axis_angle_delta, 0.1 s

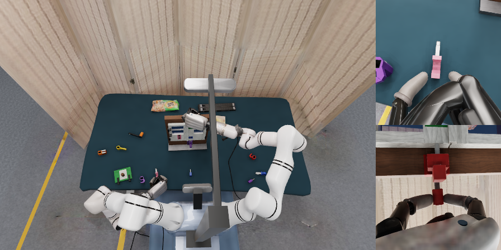R 480 17 358, 92 16 -36, -16 99 5, 15, tips 14 96 114, 4 115 148, -8 78 94, -25 82 77, -43 76 77. L 240 213 38, 68 14 -72, 23 -97 3, 29, tips 19 94 119, 44 119 142, 34 75 79, 51 74 70, 61 80 51. Camera -129 49 1255, 51 -2 -86, -2 -100 0

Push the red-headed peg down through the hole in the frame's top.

right position: 0.0 0.0 -0.3; rotation: -0.62 0.77 -0.11 0.3; gripper: 0.0; thumb: 0.0 0.0 0.0; index: 0.0 0.0 0.0; little: 0.0 0.0 0.0
left position: 0.0 0.0 0.0; gripper: 2.8; thumb: 0.0 0.0 0.0; index: 0.0 0.0 0.0
